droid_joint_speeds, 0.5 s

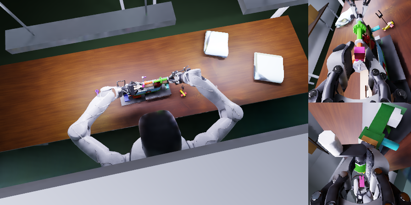R joints -14 -31 24 -98 131 51 -36, 511 -193 193, 40 48 -78, -88 -3 -47, 18. L joints 4 -45 9 -82 58 -25 39, 476 28 238, 11 -98 -15, -86 -2 -51, 17. Camera 63 16 1425, 23 -4 -97, -20 -98 -1

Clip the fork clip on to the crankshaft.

[0.00, 0.00, 0.00, 0.00, 0.00, 0.00, 0.00, 0.96, 0.09, -0.01, -0.10, 0.03, 0.05, -0.03, -0.01, 0.97]
